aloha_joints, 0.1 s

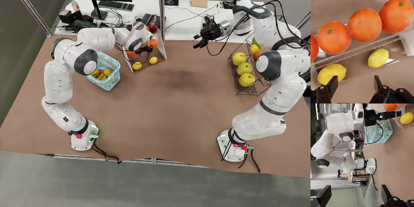R joints 1 18 5 -99 68 82 -35, 511 -202 407, -41 87 -25, 18 -20 -96, 89. L joints -39 30 5 -99 9 142 -51, 623 145 166, 28 -2 -96, 18 -98 8, 71. Camera -286 2 1112, 44 2 -90, 7 -100 1
[-0.680, 0.517, 0.091, -1.719, 0.149, 2.480, -0.893, 0.79, 0.023, 0.308, 0.088, -1.725, 1.185, 1.426, -0.618, 1.00]

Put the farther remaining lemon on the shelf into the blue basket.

[-0.732, 0.650, 0.121, -1.547, 0.178, 2.425, -1.007, 0.79, 0.023, 0.308, 0.088, -1.725, 1.185, 1.426, -0.618, 1.00]
